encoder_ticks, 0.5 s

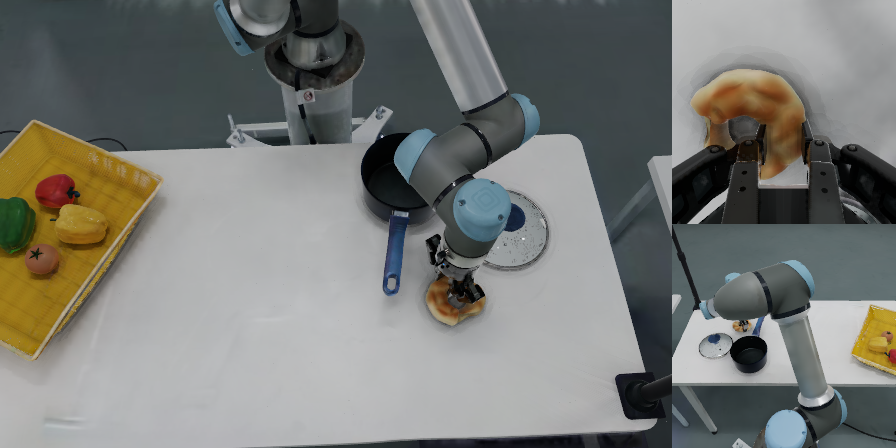R joints 153 -124 -93 -53 90 93, 413 515 17, 0 0 -100, -51 -86 0, 30. Camera 827 523 1000, -39 -22 -89, -48 88 -1
3789,641,984,1444,3073,3111,30

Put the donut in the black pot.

3792,693,997,1379,3073,3112,12
